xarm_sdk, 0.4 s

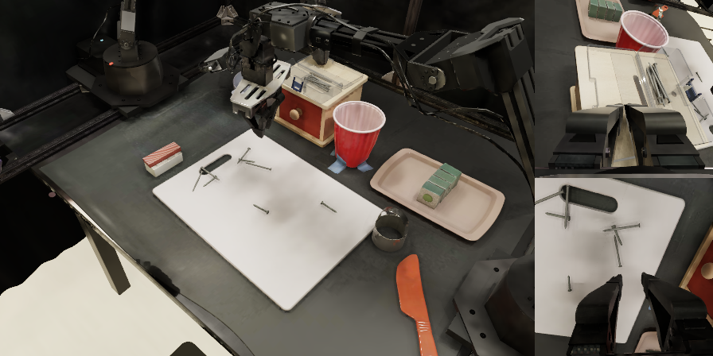R 10 62 92, -1 5 -100, 97 23 0, 21. L 242 98 124, -42 -70 -58, -90 25 35, 0. Camera -473 -381 619, 52 47 -71, 67 -75 0
right.set_servo_cartesian([10.2, 61.6, 92.4, -179.9, -2.8, 103.1])
right.set_gripper_position(290)
left.set_servo_cartesian([242.4, 97.8, 123.7, 148.7, -47.2, -81.7])
left.set_gripper_position(0)

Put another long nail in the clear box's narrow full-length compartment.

right.set_servo_cartesian([-6.5, 57.7, 47.7, -179.6, -0.7, 107.4])
right.set_gripper_position(292)
left.set_servo_cartesian([238.6, 99.3, 116.8, 148.3, -46.3, -82.0])
